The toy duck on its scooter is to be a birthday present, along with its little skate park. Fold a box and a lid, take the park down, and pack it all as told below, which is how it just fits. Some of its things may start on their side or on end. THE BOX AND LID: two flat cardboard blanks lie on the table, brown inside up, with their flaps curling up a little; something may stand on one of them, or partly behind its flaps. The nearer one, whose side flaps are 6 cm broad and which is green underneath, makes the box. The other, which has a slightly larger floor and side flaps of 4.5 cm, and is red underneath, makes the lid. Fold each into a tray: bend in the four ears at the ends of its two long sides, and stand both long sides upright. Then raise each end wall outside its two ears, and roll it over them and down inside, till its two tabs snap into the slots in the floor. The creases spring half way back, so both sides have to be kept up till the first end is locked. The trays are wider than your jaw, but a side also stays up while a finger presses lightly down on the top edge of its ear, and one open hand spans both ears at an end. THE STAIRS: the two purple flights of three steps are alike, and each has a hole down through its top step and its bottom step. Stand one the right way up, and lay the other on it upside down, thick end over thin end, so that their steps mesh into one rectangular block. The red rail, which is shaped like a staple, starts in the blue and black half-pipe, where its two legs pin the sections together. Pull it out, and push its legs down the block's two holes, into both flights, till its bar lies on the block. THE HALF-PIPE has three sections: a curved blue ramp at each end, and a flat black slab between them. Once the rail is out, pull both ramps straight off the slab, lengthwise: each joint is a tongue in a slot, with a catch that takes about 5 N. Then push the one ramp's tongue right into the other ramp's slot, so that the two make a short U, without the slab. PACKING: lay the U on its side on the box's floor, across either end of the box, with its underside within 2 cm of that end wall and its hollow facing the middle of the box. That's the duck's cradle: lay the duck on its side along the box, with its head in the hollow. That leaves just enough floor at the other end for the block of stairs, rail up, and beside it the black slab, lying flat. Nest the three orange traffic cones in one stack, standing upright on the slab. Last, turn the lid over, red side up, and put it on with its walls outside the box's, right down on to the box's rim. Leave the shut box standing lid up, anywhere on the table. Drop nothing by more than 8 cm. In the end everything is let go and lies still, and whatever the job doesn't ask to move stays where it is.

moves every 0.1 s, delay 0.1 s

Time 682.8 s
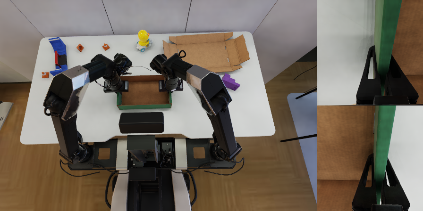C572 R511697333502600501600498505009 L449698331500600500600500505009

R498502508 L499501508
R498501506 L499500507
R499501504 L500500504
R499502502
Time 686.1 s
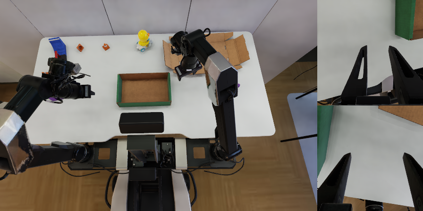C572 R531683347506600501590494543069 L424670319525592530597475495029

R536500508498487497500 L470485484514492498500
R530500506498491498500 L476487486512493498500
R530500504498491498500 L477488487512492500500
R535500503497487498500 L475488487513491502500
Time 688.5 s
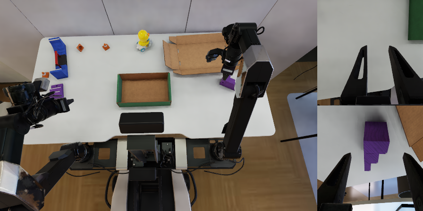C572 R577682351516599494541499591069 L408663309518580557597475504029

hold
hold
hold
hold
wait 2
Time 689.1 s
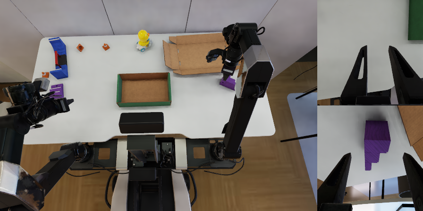C572 R577682351516599494541499591069 L408663309518580557597475504029

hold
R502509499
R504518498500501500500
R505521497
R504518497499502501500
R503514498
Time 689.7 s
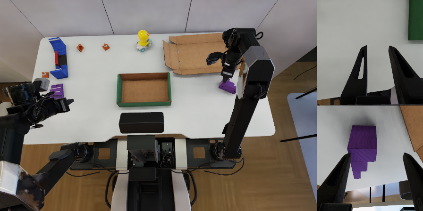C572 R579688351516599493542499591069 L408663309518580557597475504029

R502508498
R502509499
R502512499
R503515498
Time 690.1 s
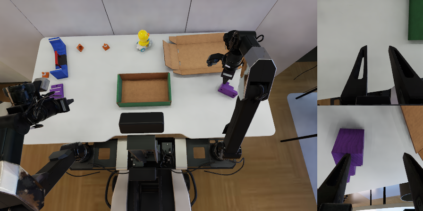C572 R579689350515599496543497590069 L408663309518580557597475504029

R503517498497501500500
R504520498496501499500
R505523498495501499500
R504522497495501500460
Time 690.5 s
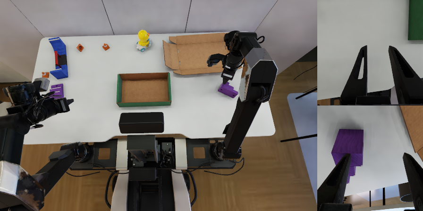C572 R579689350514599498543495590069 L408663309518580557597475504029

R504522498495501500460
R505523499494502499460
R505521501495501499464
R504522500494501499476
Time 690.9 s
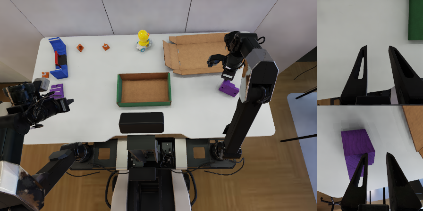C572 R580689351515599500543493590016 L408663309518580557597475504029

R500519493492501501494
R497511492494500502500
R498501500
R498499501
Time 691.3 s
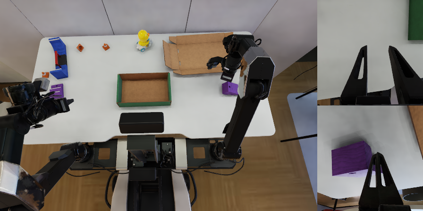C572 R581695349516598492544500590000 L408663309518580557597475504029

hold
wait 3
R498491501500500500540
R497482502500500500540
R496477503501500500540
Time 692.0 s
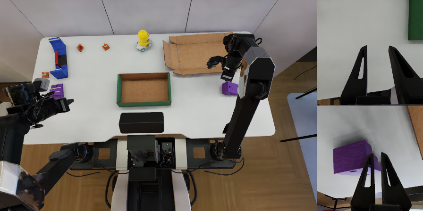C572 R580693350515599492544500590021 L408663309518580557597475504029

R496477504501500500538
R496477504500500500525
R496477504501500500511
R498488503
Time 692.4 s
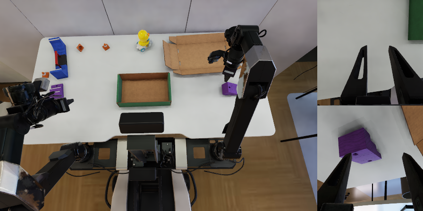C572 R579684350515599493544500590068 L408663309518580557597475504029

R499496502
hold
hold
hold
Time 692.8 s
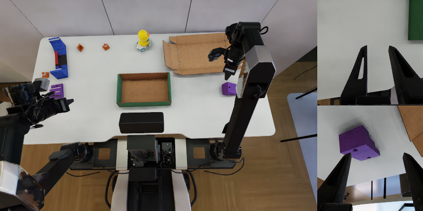C572 R579681351515599494543499590069 L408663309518580557597475504029

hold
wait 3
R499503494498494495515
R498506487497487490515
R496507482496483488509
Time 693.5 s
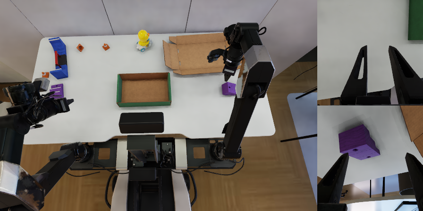C572 R579682350520598493539499592079 L408663309518580557597475504029

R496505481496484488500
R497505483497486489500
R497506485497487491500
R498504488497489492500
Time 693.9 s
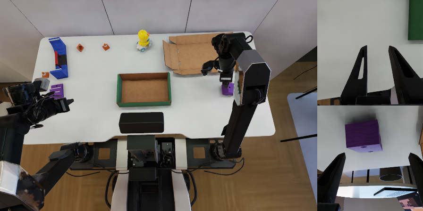C572 R577685344536593495518498598084 L408663309518580557597475504029

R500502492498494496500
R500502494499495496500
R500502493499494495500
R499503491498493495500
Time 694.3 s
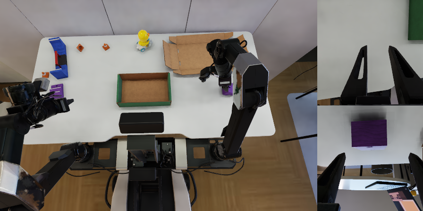C572 R577686341543590497509499600084 L408663309518580557597475504029

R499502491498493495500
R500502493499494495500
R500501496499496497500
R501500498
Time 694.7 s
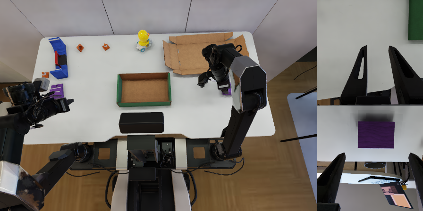C572 R576687339549587500501500600084 L408663309518580557597475504029

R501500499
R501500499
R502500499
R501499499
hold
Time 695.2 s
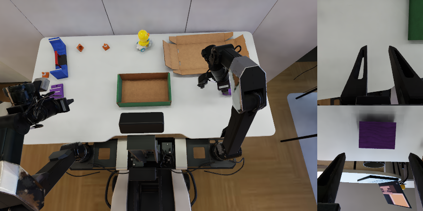C572 R576687339549587500499501600084 L408663309518580557597475504029

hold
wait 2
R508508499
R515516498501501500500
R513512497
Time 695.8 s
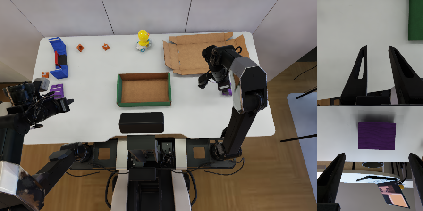C572 R578689339549587501499500600084 L408663309518580557597475504029

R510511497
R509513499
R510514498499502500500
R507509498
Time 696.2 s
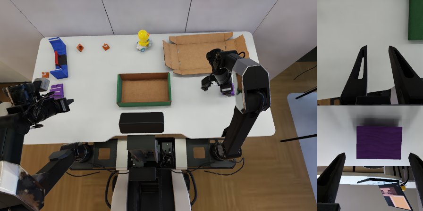C572 R582693338549587501500499600084 L408663309518580557597475504029

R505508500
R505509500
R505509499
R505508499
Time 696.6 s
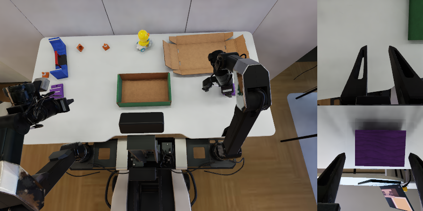C572 R584696338549587500501499600084 L408663309518580557597475504029

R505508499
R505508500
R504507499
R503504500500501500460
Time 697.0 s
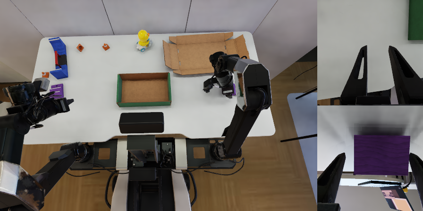C572 R585699338549587500501500600084 L408663309518580557597475504029

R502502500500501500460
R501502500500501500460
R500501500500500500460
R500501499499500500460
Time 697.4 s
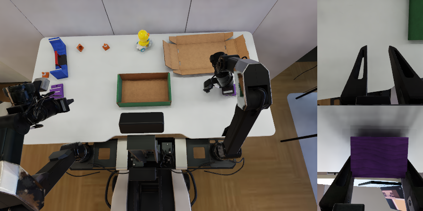C572 R586699338549587500501499600054 L408663309518580557597475504029

R500501499500501500460
hold
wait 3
R496487499499500502490 L507499502500506498540
R491473499498501504490 L514497504501511496540
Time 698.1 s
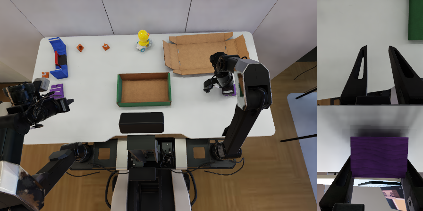C572 R586699337549587499502500600054 L408663310520580557597474502036

R489463503500501505490 L516497505501511495536
R482462506502501510490 L517497505501512495516
R476465504501502514490 L520496506501515494506
R479472504501502512490 L516497505501512495500
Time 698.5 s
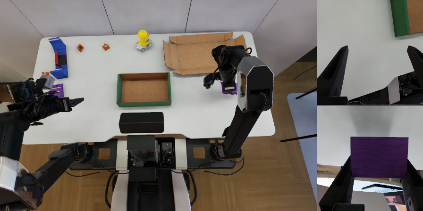C572 R580688336539592493504506600054 L415661311535576555594468485079

R478474502500502512490 L515498506501511495500
R473473499499502514490 L518497505502513494500
R477477500500501512490 L516498505502511495500
R476482496502501512490 L516498506502512495500
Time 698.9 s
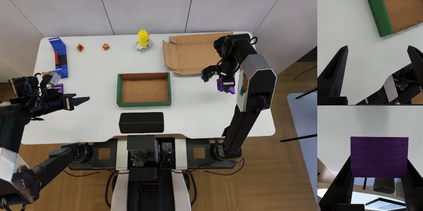C572 R571679335521597488507511599054 L422659313549571550587462469079

R471484490502502515490 L519497506502514493500
R475486490502501512490 L515498505501511494500
R476488487502501512490 L515498506502511495500
R471493482500502514490 L518497506503513493500
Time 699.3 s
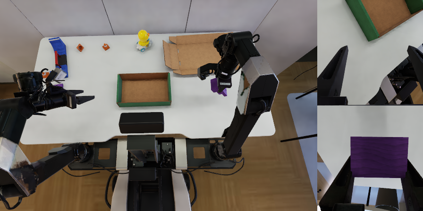C572 R561675331503599487508513599054 L428658315563565543577456453079

R476495483499501511490 L515498505502511494500
R475495486497501511490 L515499505502511494500
R468495486495502514490 L518497506503513493500
R474495488496501511490 L514498506502510495500
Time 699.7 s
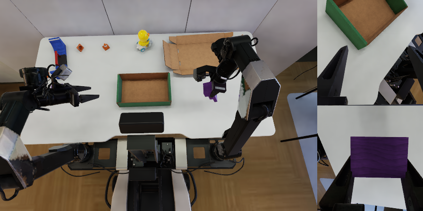C572 R551674324485597482509519598054 L435656317575556535564453439079

R473494492497501511490 L515498506502510494500
R466491495498502514490 L518497505503513492500
R470492497499501512490 L515499505502511494500
R470492501499501512490 L515499506502510493500
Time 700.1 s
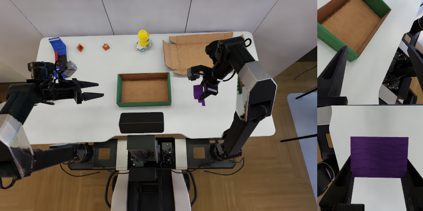C572 R539672320468592476508528596054 L441654318585547525549451428079

R466490505498502515490 L518497506503512492500
R470491506499501513490 L515499505502510493500
R470491507499502512490 L515499505502510493500
R465489506499502515490 L518498505503512491500
